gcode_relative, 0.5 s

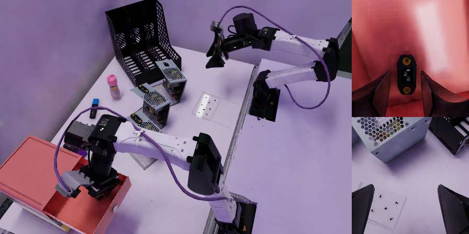R 266 -278 188, 87 28 -40, 24 -96 -13, 82. L 395 395 192, 15 55 -82, 96 -28 -1, 37. Camera 84 595 942, 21 -57 -80, -94 -35 0

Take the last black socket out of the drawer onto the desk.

T2 G91 G1 X-1.0 Y0.9 Z1.4 A0.1 B-0.3 C0.1 S20.0
